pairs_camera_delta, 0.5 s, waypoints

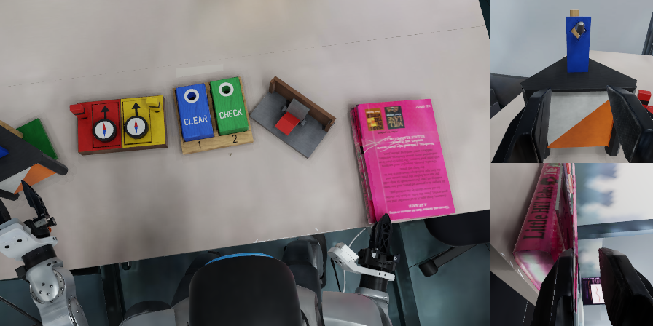R 262 107 871, 23 -94 24, 11 -22 -97, 18. L -385 48 763, -47 -87 17, 88 -46 10, 43. Camera 921, 0 -23 -97

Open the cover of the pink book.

R: position x=+2 y=-2 z=+0 rotation rx=-0.3 ry=-0.1 rz=+0.4 grip=-2 | L: position x=+0 y=-1 z=+0 rotation rx=-0.1 ry=+0.1 rz=-0.2 grip=+1
